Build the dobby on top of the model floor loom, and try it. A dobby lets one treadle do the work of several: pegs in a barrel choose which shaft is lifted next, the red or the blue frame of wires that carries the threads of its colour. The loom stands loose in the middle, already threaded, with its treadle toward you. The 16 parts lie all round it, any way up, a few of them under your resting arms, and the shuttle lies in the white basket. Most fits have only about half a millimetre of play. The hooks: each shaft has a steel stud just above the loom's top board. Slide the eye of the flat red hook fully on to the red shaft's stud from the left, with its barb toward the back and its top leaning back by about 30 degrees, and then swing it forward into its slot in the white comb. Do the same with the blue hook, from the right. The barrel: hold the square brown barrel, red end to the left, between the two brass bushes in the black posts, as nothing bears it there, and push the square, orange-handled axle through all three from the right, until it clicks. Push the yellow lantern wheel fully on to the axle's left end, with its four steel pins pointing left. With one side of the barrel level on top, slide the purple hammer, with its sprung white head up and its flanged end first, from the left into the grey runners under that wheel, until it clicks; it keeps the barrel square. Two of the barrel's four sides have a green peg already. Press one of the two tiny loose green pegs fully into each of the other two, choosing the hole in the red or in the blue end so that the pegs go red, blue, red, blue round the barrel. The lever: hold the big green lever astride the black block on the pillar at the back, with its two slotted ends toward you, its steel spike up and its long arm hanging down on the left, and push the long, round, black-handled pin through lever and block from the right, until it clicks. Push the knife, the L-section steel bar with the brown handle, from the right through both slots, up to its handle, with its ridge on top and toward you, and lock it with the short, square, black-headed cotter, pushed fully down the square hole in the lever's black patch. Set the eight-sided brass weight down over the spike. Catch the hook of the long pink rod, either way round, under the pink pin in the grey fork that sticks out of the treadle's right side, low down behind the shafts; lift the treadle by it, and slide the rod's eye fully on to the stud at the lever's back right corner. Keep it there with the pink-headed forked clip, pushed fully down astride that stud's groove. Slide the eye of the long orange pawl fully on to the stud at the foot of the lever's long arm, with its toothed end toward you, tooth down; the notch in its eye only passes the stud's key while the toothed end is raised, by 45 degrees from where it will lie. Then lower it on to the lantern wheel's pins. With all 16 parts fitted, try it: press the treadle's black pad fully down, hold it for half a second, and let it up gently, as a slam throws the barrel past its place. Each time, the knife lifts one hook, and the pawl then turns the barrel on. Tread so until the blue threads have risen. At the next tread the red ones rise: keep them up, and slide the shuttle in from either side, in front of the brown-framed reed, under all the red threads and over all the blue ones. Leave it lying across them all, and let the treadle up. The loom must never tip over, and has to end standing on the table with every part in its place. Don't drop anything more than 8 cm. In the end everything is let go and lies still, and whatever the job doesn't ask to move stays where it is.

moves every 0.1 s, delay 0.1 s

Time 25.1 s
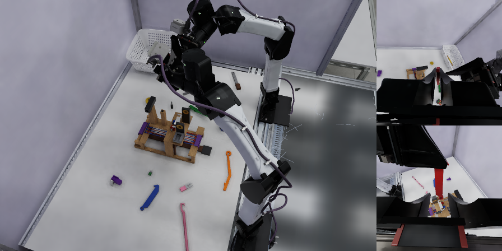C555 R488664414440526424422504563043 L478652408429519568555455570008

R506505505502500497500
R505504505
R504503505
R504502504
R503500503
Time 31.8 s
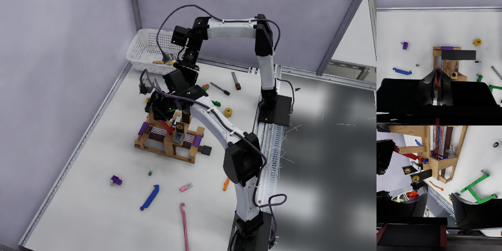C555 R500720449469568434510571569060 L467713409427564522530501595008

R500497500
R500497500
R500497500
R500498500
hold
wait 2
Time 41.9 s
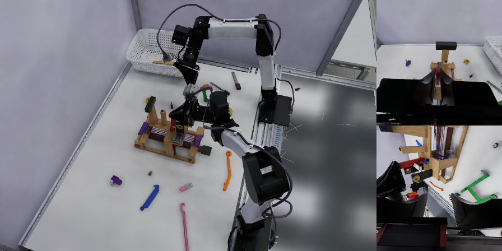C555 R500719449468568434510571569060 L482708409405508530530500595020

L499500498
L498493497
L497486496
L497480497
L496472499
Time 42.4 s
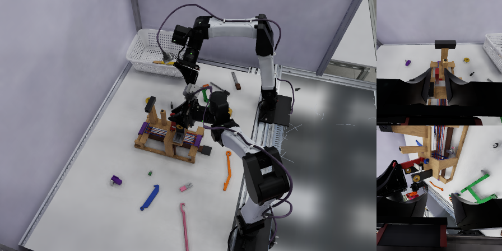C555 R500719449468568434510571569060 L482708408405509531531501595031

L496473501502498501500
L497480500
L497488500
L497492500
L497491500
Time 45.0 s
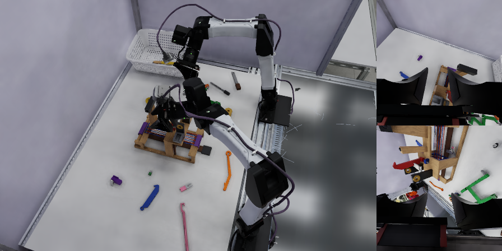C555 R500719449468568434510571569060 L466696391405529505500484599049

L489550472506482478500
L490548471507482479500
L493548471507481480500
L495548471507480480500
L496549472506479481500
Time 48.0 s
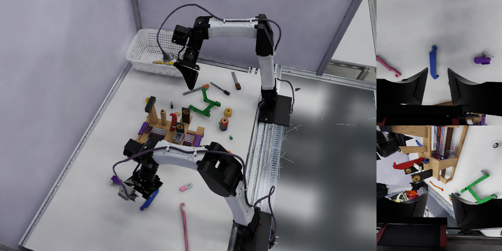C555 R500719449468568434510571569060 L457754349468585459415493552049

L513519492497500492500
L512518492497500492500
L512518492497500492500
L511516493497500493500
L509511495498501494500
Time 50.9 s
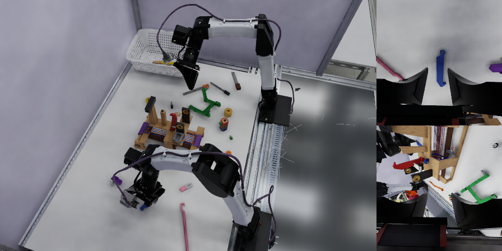C555 R500719449468568434510571569060 L460762345474586457415501552049

L494512498
L495513497
L495513497
L495514498
L495514498
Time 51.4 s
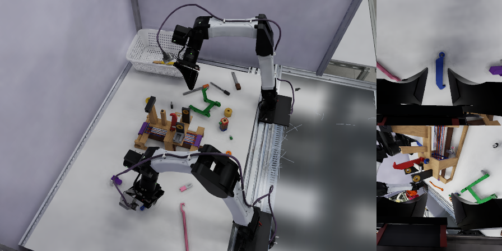C555 R500719449468568434510571569060 L459763344473586457415499552049

L496514499
L498514499
L499513499
L499513499
L499513499
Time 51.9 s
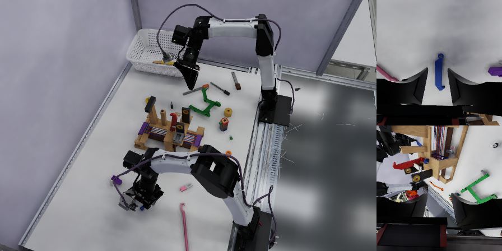C555 R500719449468568434510571569060 L459763344472586458415498552049

L499513499
L499512499
L500511500
L500507500
L500503500
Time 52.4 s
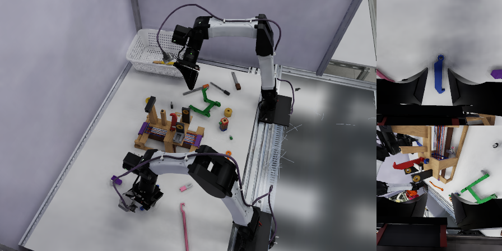C555 R500719449468568434510571569060 L458766343473586457415499552049

hold
L500499500500499500460
L501499500500499500460
L501499500500499500464
L501499500500499500482
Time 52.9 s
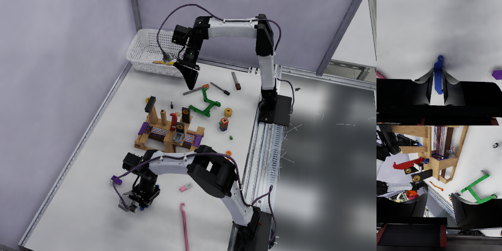C555 R500719449468568434510571569060 L458767343473586457415500552019

L501499500500499500482
L501499500500499500482
hold
hold
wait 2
R499492487504500498474 L500497501
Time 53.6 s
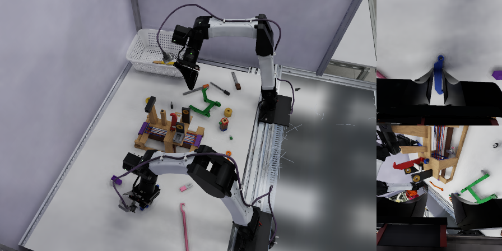C555 R500719449468568434510571569060 L458767343474586457414500552019

R499485474509501496474 L500495502
R498478465513502494482 L500492503
R499480469512502495500 L500492503
R502483472513506494500 L500488504
R505489474514510492500 L498484505
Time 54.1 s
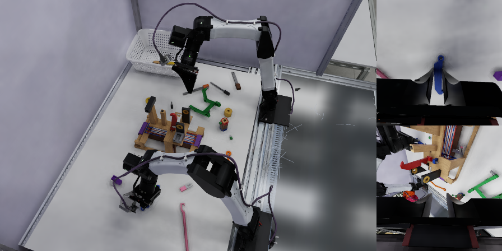C555 R499713439470574440508565576035 L459767343475587457414501551019

R505486469517512493500 L497480506
R504488474514509495500 L496481506501502502490
R505489474514511497500 L499477509503501501490
R506493476515514497500 L503474511504500500490
R507492471517515499500 L506469514506499499490
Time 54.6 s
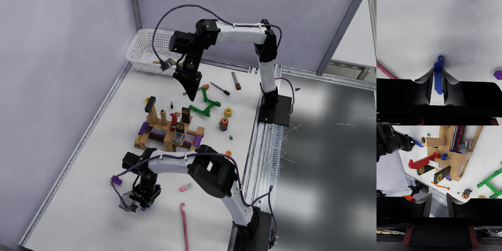C555 R502708426470583453516553583035 L460764343478587456414503550019

R505492477513512500500 L504472512505499501490
R506494477513513502500 L512475514508498498490
R506497479514516503500 L519477517510497496490
R507496472516518506500 L523475520512495494490
R512496463515516508500 L525475522513494494490
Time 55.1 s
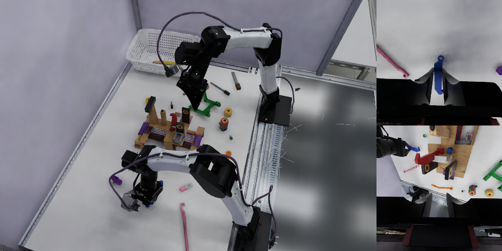C555 R506706413467589469524540588035 L464761345486591460412507547019

R512497465514517510500 L526476522514494494490
R510500471514519512500 L528479521514493493490
R503499485511517511500 L521481518511495495490
R504500485510516513500 L523484517510495494490
R507501484510515514500 L525485517510495493490
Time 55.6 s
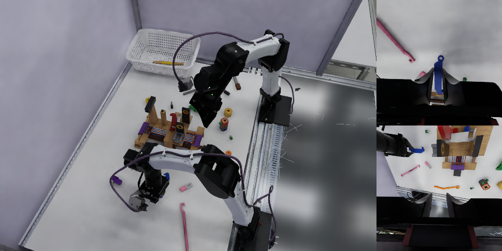C555 R515707396458589484529530591035 L472758350499596471409511540019

R512503478511515516500 L528485518512494492490
R510503481509512514500 L524485516510495494490
R509507483508511516500 L527485516510494493490
R508511486509512518500 L530486516510494491490
R512512482509511521500 L534486517511493490490
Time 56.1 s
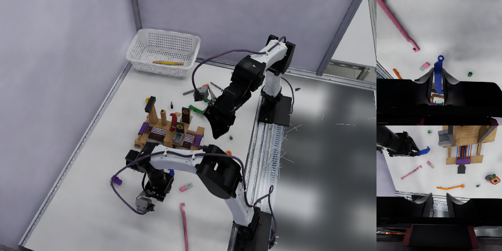C555 R523709386447585495533526591035 L479757354509598481407516533019

R501515481506508522500 L539486519512492488490
R485523487504507521500 L541484520513491487490
R472523497503507518500 L537484519512492488490
R472507501500507516500 L540483521513491487490
R477491499498506514500 L544482523514489485490
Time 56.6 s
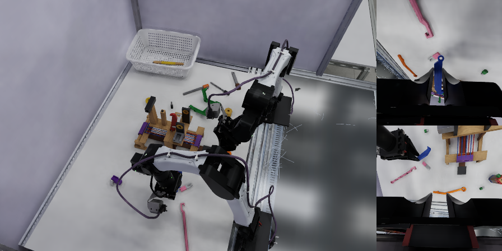C555 R527722380437577505532521592035 L489756359524597494407525525020

R482487501498505512500 L550481524515488483490
R486488504500504510500 L552479525517487482490
R488490505500504509500 L553477525518487482490
R490490506501504508500 L552475524520487482490
R491491506501503507500 L550473523522487483490
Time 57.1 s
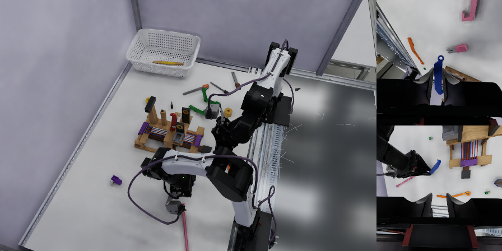C555 R524722379432573504532525591035 L505753364542590513410540516020

R494491505500503505500 L545472522522487485490
R496493504500502503500 L532475518518490489490
R498495503 L524475517518490492490
R500496502 L519476516517491493490
R501496501 L521477514517491492490
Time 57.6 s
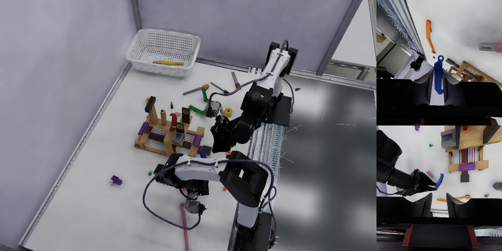C555 R522721380429570507533525591035 L518747368552579533415550514020

R501497500 L516479512514493494490
R501497500 L511480511513493494490
R501498500 L508481509512493495490
L508482508512493495490
L509482507511493495490
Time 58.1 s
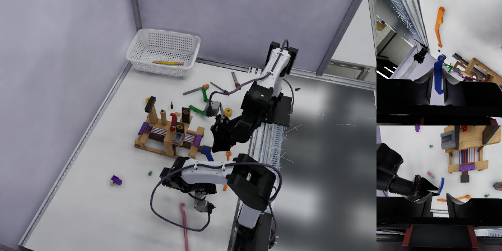C555 R522720380429570507534526591035 L523744371554571545417554514020

L509481507511493495490
L508481507511493495490
L507483507510494496490
L505486506508495497490
L503488505507496498490
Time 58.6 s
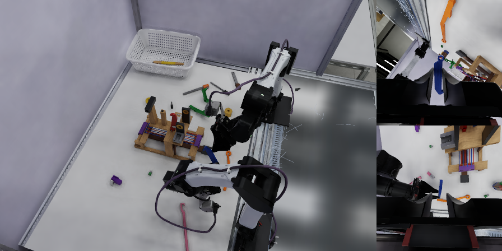C555 R522720380429570507534526591035 L525741371554566552419556513020

L502489505506497498490
L502490505506497498490
L502490504505497498490
L502491503505498499490
L501494502503499499490
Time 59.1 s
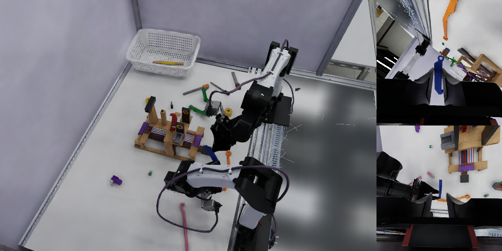C555 R522719380429570507534526591035 L526739372554563556419557514020

L501497501
hold
hold
L502501499
hold
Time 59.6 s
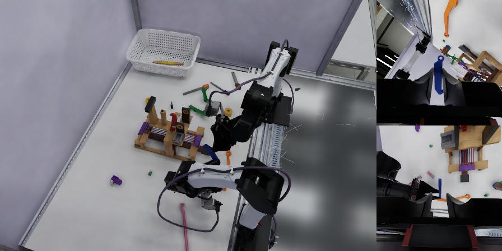C555 R522720380429570506534526591035 L526738373553562558419557514020

hold
hold
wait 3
R496503502
R491506504500501501500
R488509504
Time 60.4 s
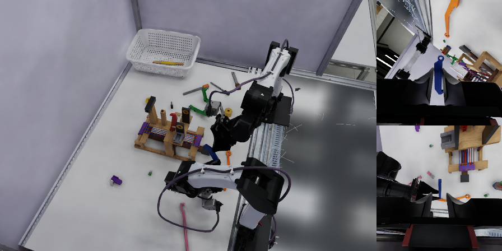C555 R522720380429570507534526590035 L526738373554561558419557514020

R488511502
R492512501
R494512499
R494514499
R495513499
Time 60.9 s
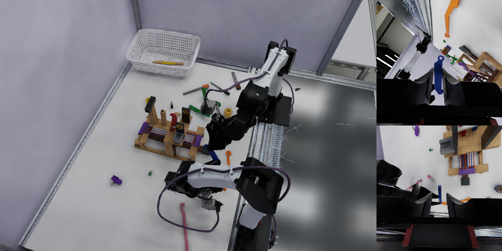C555 R518720382428569507536528589035 L526738373554561558419558514020

R495514500
R496514499
R496515499
R496515499
R497514499502498499500
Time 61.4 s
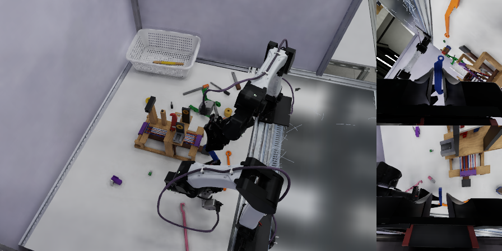C555 R516721382428569507535528589035 L526738373554561558419558514020

R498514499502498499500
R500514499503498499500
R500514500503498499500
R500513500503499499500
R500513500503499499500
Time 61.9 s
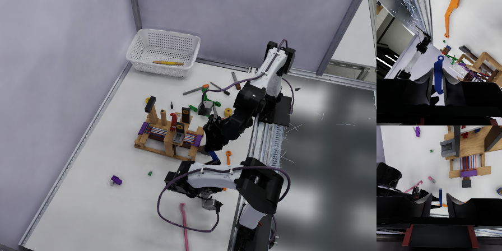C555 R516722382428569506535528589035 L526738373554561558419557514020

R500511499
R500508499
R500506499
R500506499
R500505500
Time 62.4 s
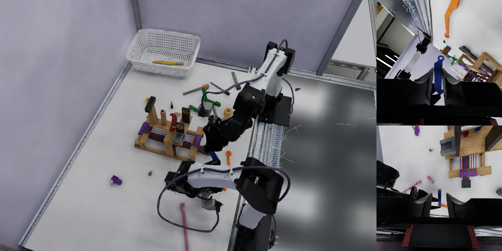C555 R516724382428569506534527590035 L526738373554561558419557514020

R499505500
R499503500
hold
hold
R500498501
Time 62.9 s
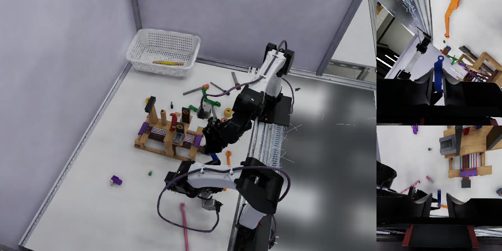C555 R515725381429570507534526590035 L526738373554561558419557514020

R500498501
R500498501
R500498501
hold
R500498501
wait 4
R500498500500500501466
R500498500500500501466
R500498501500500501479
R499498501500500501493
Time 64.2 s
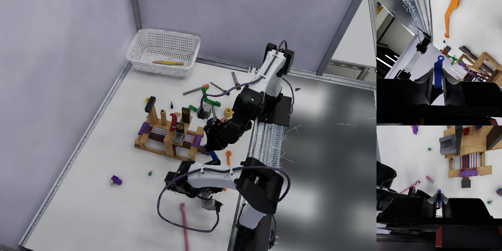C555 R515725381429570507534526590008 L526738373554561558419557514020

R499498501500500501493
R500498501500500501493
hold
hold
R499498501
R499498501
R500498501
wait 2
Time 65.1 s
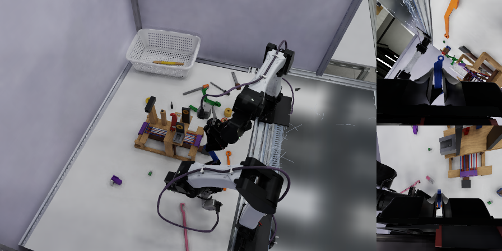C555 R515725381429570507534526590008 L526738373554562557419557514020

R499498501
R499498501
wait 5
L500499500500499500525
L500499500500499500525
L500499500500500500523
R502500499
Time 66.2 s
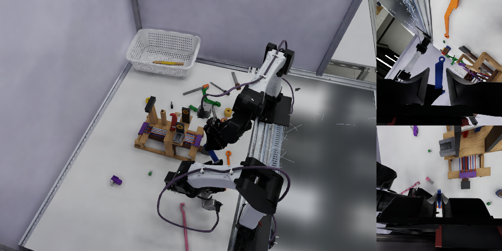C555 R515725382427568508534525590008 L526738373554562557419557514042

R502501498
R503501497
R502502498
R502502497
R502502498
R502502498 L497495497
R502502498 L493491493
R502502498 L489488490
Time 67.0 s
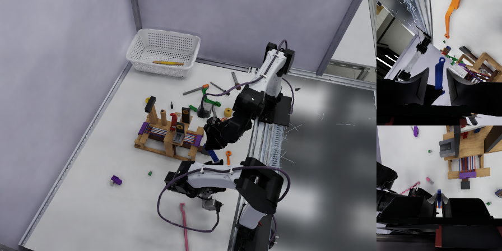C555 R515725382427568508534526590008 L526738372554561557420558514043

R501501499 L486486487
L491492489
L497497492
L500501495
L499502497
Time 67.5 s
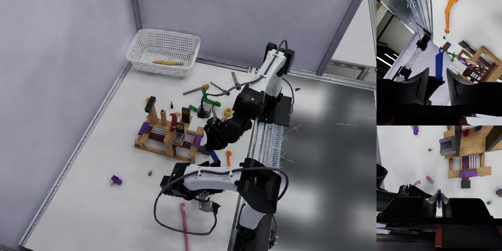C555 R515725382428569507534526590008 L523733370553561559419557514043

L498503497
L497503497
L497503498
L497501498
hold
